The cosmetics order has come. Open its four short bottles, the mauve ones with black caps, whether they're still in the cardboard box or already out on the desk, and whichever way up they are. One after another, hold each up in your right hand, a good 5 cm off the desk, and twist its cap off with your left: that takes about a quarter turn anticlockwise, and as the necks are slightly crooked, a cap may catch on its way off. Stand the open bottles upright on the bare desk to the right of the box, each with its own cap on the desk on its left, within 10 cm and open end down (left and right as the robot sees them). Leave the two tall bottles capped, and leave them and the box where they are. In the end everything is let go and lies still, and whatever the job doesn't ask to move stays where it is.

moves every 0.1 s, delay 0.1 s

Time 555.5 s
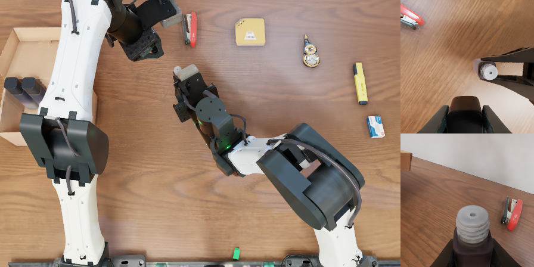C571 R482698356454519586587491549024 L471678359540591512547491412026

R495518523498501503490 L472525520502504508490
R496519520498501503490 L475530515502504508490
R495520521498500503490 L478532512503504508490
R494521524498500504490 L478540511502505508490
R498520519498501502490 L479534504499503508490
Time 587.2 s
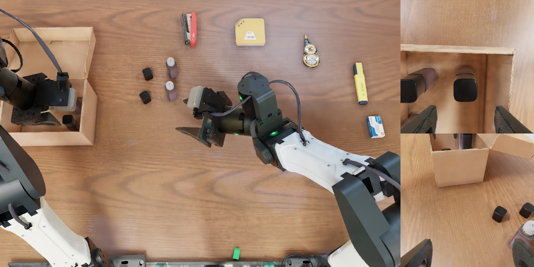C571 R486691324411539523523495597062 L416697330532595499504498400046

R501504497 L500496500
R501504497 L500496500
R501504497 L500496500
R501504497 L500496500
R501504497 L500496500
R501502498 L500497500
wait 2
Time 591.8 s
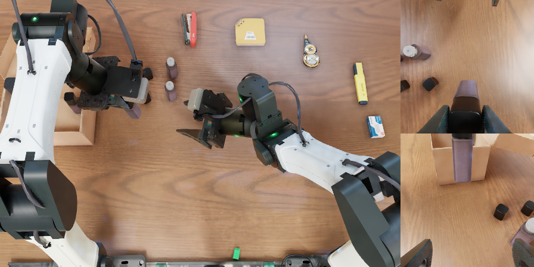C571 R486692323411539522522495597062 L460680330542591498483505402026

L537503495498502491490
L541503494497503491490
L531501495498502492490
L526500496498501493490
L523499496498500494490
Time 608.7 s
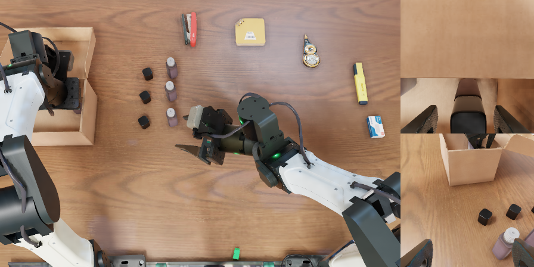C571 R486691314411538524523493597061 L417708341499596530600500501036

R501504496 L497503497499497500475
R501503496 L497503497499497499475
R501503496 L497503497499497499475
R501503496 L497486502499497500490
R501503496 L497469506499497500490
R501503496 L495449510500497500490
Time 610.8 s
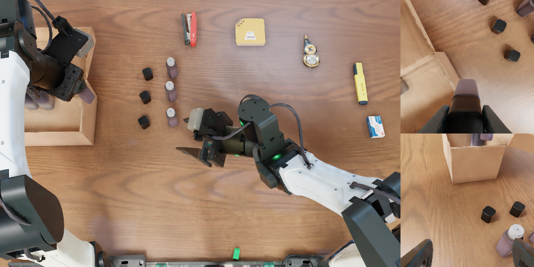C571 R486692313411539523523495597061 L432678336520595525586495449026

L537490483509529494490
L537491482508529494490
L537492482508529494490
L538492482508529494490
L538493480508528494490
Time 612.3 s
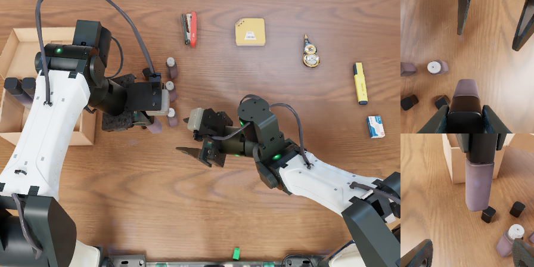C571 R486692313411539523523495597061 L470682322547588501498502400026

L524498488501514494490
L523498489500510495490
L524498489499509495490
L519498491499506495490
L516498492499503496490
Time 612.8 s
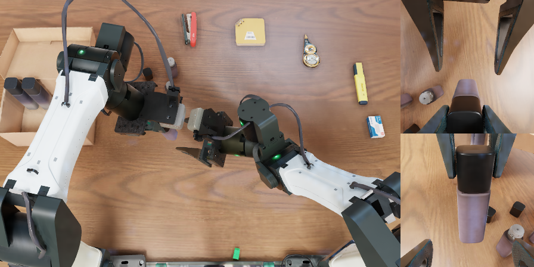C571 R486692313411539523523495597061 L478683318548587494479505402026

L515497493499501496490
L515497493498500496490
L515497493498499496490
L515497493498499496490
L514496492497499496490
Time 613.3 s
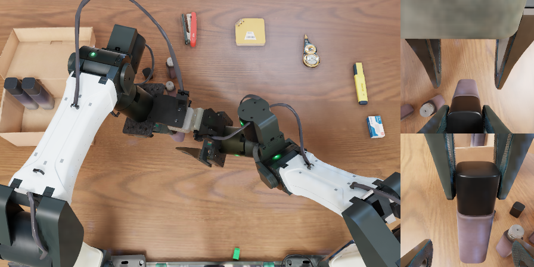C571 R486692313411539523523495597061 L482683318549587494477506403026

L510495493497498496490
L508495494498498496490
L507495495498498496490
L507495494498499496490
L507494495498499496490
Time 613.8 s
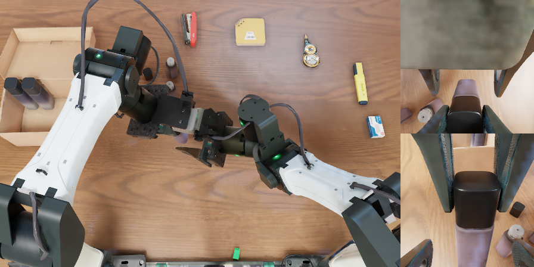C571 R486692313411539523523495597061 L483684317549587493477505403026

L507494495498499496490
L506494495498499496490
L507494495498499496490
L507494495498499496490
L506494495498499496490
L506494495498499496490
L507494495498499496490
L507494495498499496490
R497496504 L506494495498499496490
R494492508 L506494495498499496490
R492490510 L507494495498499496490
R490487512503501502500 L507494495498499496490
R491490510503501502500 L506494495498499496490
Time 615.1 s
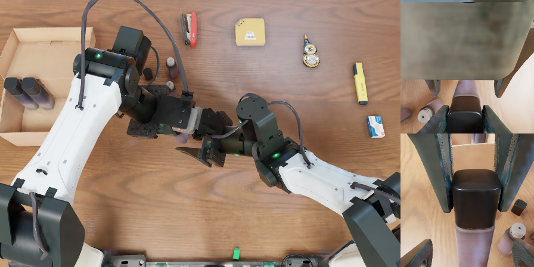C571 R486692313411540522522496597061 L483684317549587493477505403026

R493493509 L507494495498499496490
R494494510502502501460 L507494495498499496490
R495493511502502501460 L506494495498499496490
R495494511502502501460 L507494495498499496490
R495493510502501502475 L507494496499499496490
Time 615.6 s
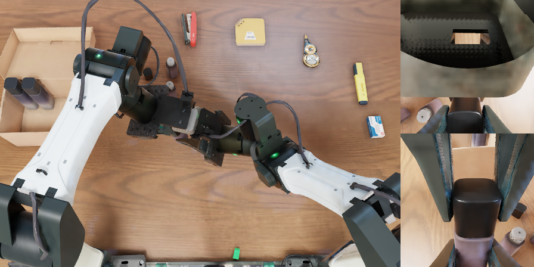C571 R485692313411540522522495597024 L483684317548587493477505403026

R495493509502501502476 L507494495499499496490
R495493509502501502477 L507494495499499496490
R495494509502501502477 L507494495499499496490
R497496507503509501490 L504496498497492496490
R499499504505516501490 L501498501495484496490
R499499503505522501490 L500497499493478496490
R499496504506524501490 L501493499493474496490
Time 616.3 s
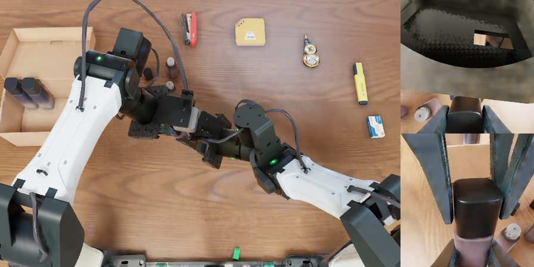C571 R485693314414540531531492595023 L483685317549587495484503401026

R499493506507525501490 L501489500493472496490
R500493507507526501490 L500489501493470497490
R501494506507527501490 L500488501493470497490
R502494506507527502490 L500487500493470497490
R503495506507527502490 L501486500493471497490
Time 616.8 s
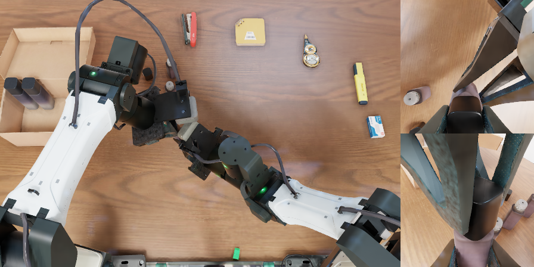C571 R484692314429536560559484579023 L482685317550587504517495402026

R504498506507528501490 L501487501494471498490
R503501506507528500490 L500489501493471498490
R503501507507528500490 L499489501493471499490
R503502508505520500490 L498485502496478498490
R504503507504513500490 L497481502498485498490
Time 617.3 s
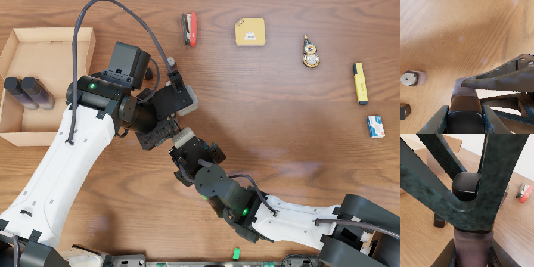C571 R485692314451530582580478556023 L481683316547588513547487413026

R502503507503508501490 L497479502500492498490
R502505506502505501490 L496475502502495499490
R504510507501505501490 L495471503503497498490
R504512506500504500490 L495470502503497498490
R504516505499498501490 L482478504503496500490
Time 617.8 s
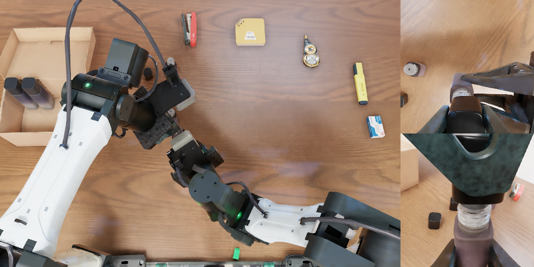C571 R484693315454527585583478552023 L481679315545588513554485417026

R502515505498492502490 L468485506504495502490
R499515504498488502490 L463490505504495503490
R497515505498486501490 L467501504505497505490
R494515503498484501490 L469514502504497507490
R493515502497483501490 L468526500503497508490
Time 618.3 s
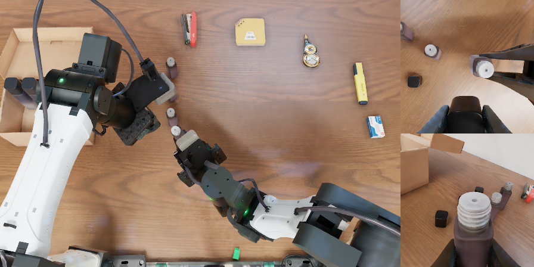C571 R485696315444525579578483561023 L470678316542589516560486421026

R494513501498487500490 L475520499502497507490
R493512501498487501490 L481523499502497507490
R493511501498486501490 L485527500503496507490
R495513503498485502490 L484537498501495509490
R496510502499488501490 L486527497499495507490
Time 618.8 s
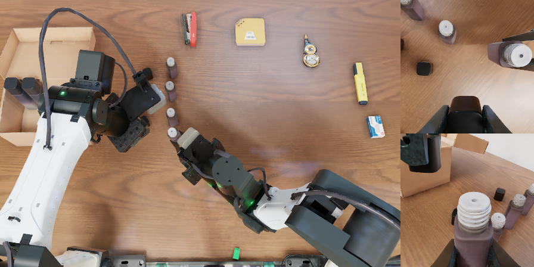C571 R482699315428525565565488575023 L463692317533592519564493423026

R495511501498487501490 L488527497499494507490
R494510501499485502490 L491532500500493508490
R493511503499484503490 L491542497498492509490
R494508503499488502490 L493531495497494507490
R491506503499484504490 L493532495496495505490
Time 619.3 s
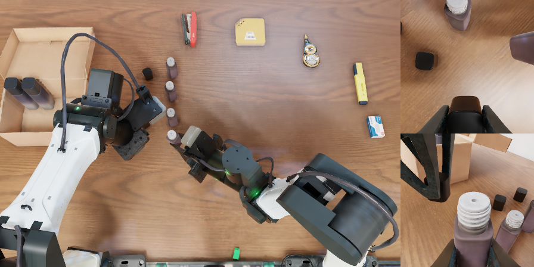C571 R482704314418527551551493586023 L461705316525595521568498427026

R489502506500481506490 L495532498499496504490
R491503507500484505490 L496529496498497503490
R491505503500481505490 L496528493497498503490
R490504502501480506490 L497524497498498502490
R493504504501483505490 L497520497498498502490
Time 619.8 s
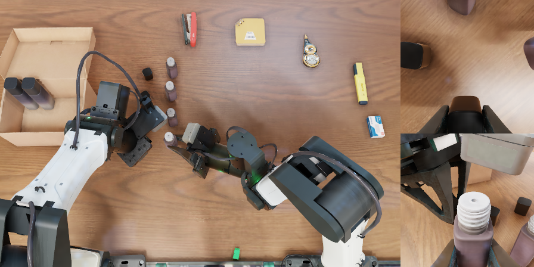C571 R479705314409523534534498594023 L460714317523595522569500428026

R494507502500482505490 L497513496497498502490
R495508502500480506490 L498505497
R497508503500485505490 L498503498
R499508502501490503490 L498502498
R499507502502495502490 L498502499
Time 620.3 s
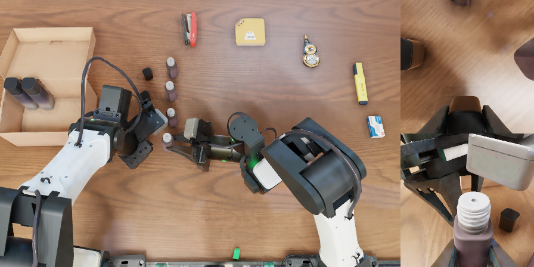C571 R478708313403518513514503599023 L460718316523595521570499428026

R499509506502498502490 L498502499
R500511508 L498503499
R500512509 L498502498
R501510510 L498502498
R500507510 L498502499
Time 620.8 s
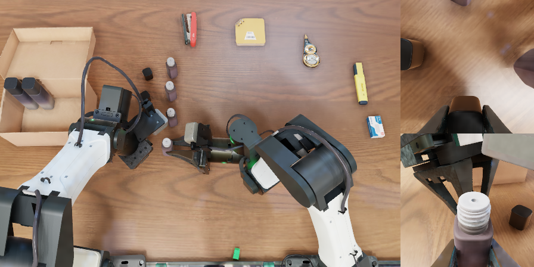C571 R477711312402517509510503599023 L460718316523595521570499428026

R501505510 L498502499
R501503511 L498502499
R501503511 L498502499
R501503511 L498502499
R501503511 L498502499
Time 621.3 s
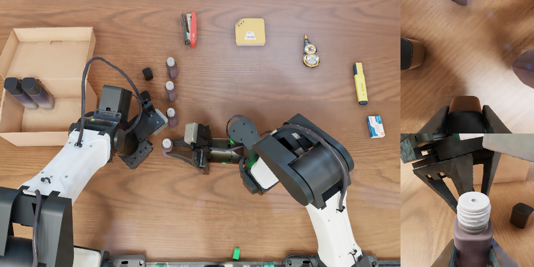C571 R477712312402517509510503600023 L460718316522595521570499429026

R501503511 L498502499
R501503508
R501502507
R501502507
R501502507
R501502506
R501502506
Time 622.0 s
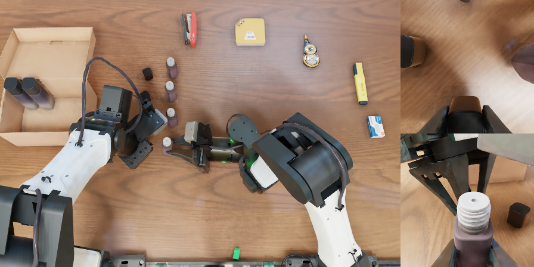C571 R477712313402516510510502599023 L459718316521596521571500429026

R501502505
R500501505
R500501505
R501501504
R501501504
R501501504
R501501504
R501501504
R501501504
R501501504
R501501504
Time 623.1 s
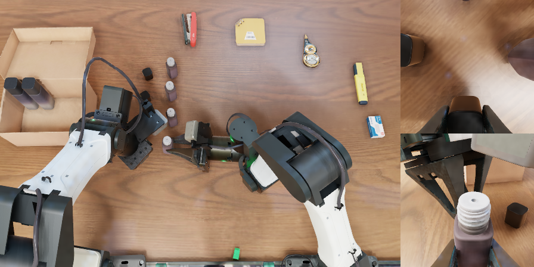C571 R477713314402516510510502599023 L459718316521596520571500429026

R500501502
hold
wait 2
R500505501 L500504500
R500510500 L500509500
R500513500 L500511499
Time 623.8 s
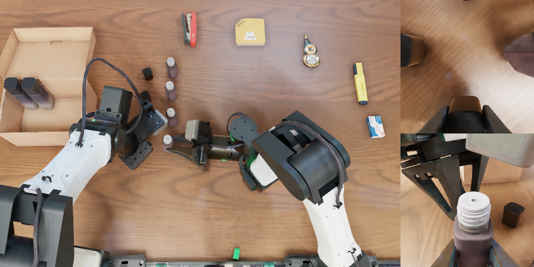C571 R478713314402515511511501599023 L459719316521596521571500429026

R500512500 L500510499
R500506500 L501505500
R500502500 L501502501
R500500500500500499535 L501498501501500500533
R500498499500500499535 L501495501501500500533
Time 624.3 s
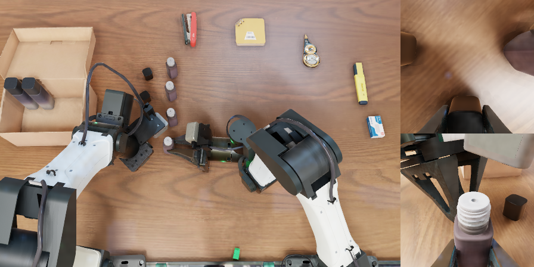C571 R478716314402515511511501599031 L459722315521596520571499429033

R511492498500500499526 L499483499501500500525
R521488497 L497472498
R531481495 L497459503504500499500
R533477493 L497450512508500499500
R534465491 L491442513508501498500
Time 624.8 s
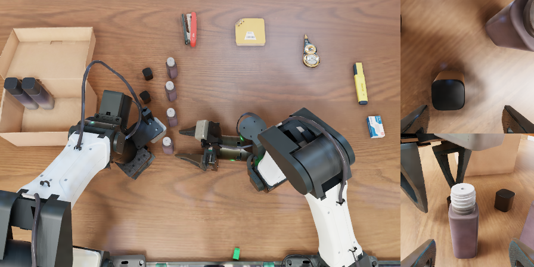C571 R486713315402516513513501599057 L458716310520597514571496430058

R535456490 L484437511508501499500
R531445490502497502500 L477435511509501498500
R526442490504497502500 L476435511510503498500
R520452489502496501534 L477444509509503498533
R516460490502497501534 L481451509509504498533
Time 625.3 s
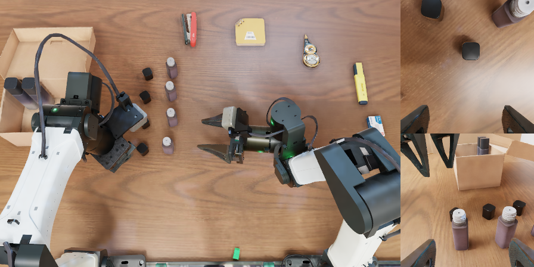C571 R497696316402517513514503599065 L449698309519597515573496432067

R509479491502497501516 L490469508508505498516
R504493492502498501500 L497482509508505498500
R502501493 L501488506506504498500
R502504494 L501490506506502498500
R502507494 L501492506506502498500
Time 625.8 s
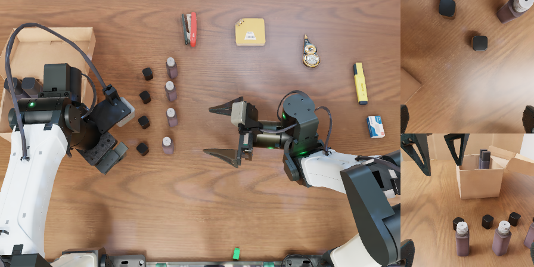C571 R500689315402515512512499599090 L446692310519597516571498430090

R502508494 L501492505505501498500
R502509494497499499500 L501492503504501498500
R502508493497499499500 L501492502504501498500
R502507493497499499500 L501492502504501498500
R502506494497500499500 L501492502504501498500
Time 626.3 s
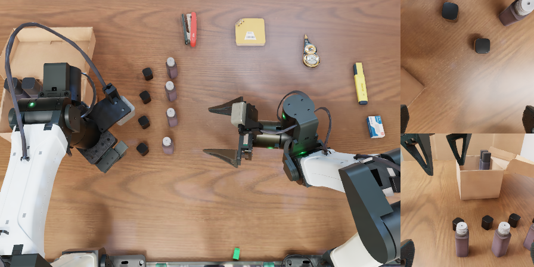C571 R500689315402515511511498599090 L446692311519597518571499430090

R502506494497500499500 L501492502504501498500
R502506494497500499500 L501492502504501498500
R502506494497500499500 L501493502503501498500
R502506494497500499500 L500496501
R502506494497500499500 L500497501
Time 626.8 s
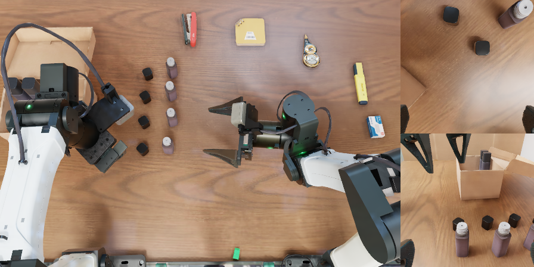C571 R500689315402515511511498599090 L446690311521596520571499429090

R502505495 L500498501
R502504496 L500498501
R501502498 L500498501
R501501498 L500498501
L500498501
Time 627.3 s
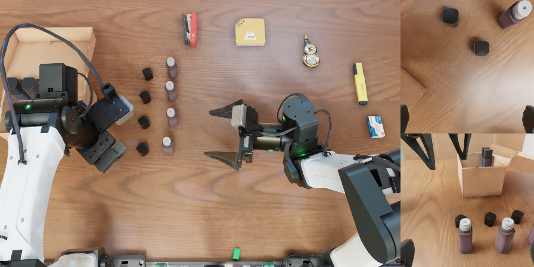C571 R500690313402515511511500599090 L446690311521596520570499429090

L500498501
L500498501
L500498501
L500498501
L500498501
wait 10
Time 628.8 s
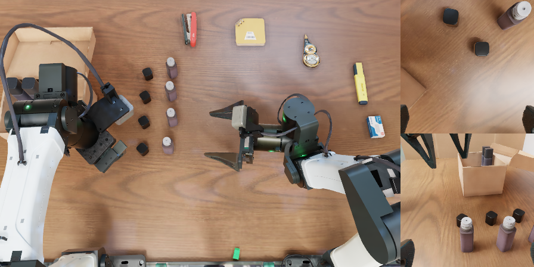C571 R500690313402516511511501599090 L446690311521596520570499429090

hold
hold
hold
hold
hold
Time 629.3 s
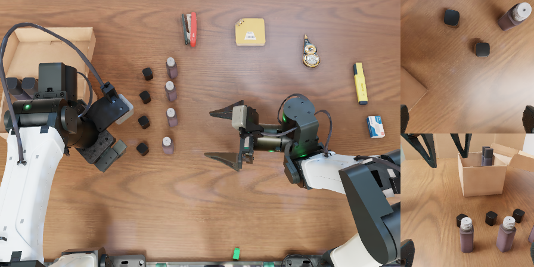C571 R500690313402516511511501599090 L446690311521595521570500429090

done
